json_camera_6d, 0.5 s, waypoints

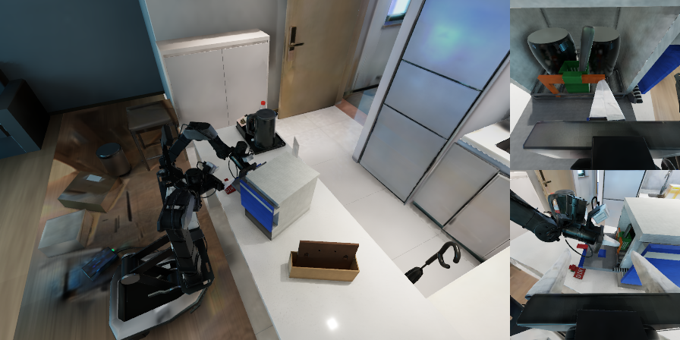R -141 21 1111, 65 -39 65, 75 46 -47, 101. L 6 51 1217, 62 70 -35, -76 45 -46, 0. Camera 1055, 0 -71 -70
{"right": {"position": [-0.141, 0.021, 1.111], "rotation": [0.118, -0.796, -0.594, 0.748, 0.465, -0.474], "gripper": 0.101}, "left": {"position": [0.006, 0.051, 1.217], "rotation": [0.164, -0.551, -0.818, -0.764, 0.454, -0.459], "gripper": 0.000}}

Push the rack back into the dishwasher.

{"right": {"position": [-0.141, 0.021, 1.111], "rotation": [0.118, -0.796, -0.593, 0.747, 0.465, -0.475], "gripper": 0.101}, "left": {"position": [0.017, 0.060, 1.205], "rotation": [0.162, -0.546, -0.822, -0.764, 0.457, -0.455], "gripper": 0.000}}
